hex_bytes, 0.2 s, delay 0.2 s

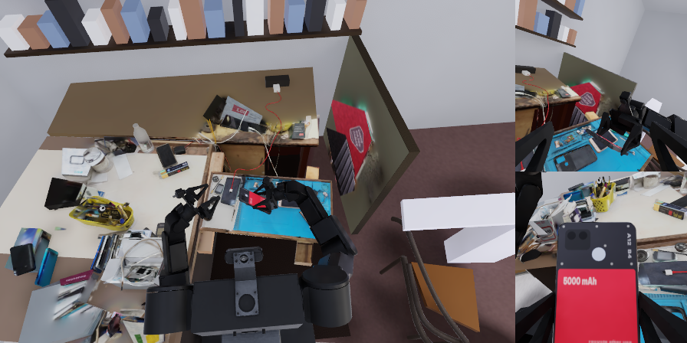R -33 1039 558, -93 35 -8, 0 22 98, 76. L -197 902 519, 74 -15 65, 58 -33 -74, 96. Camera 1218, -2 83 56, 100 2 0

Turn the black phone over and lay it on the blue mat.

6E280C81B7436727B3605800800800800800800092
